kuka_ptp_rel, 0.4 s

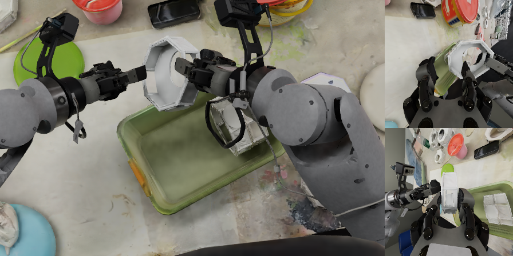R joints -57 -76 62 -110 -36 38 63, 485 6 277, 56 61 -56, 17 -75 -64, 38. L joints 46 -42 -45 -102 -13 21 -40, 490 108 236, 44 -66 -61, -14 -72 68, 57. Camera 188 24 1027, 25 -2 -97, -8 -100 0

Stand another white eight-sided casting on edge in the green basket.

R: PTP_REL {A1 4.49, A2 4.07, A3 -5.85, A4 -1.72, A5 -4.30, A6 2.62, A7 6.65}
R: GRIP(0.0)
L: PTP_REL {A1 -10.19, A2 0.93, A3 4.95, A4 3.97, A5 7.13, A6 -6.88, A7 -13.91}
L: GRIP(62.3)
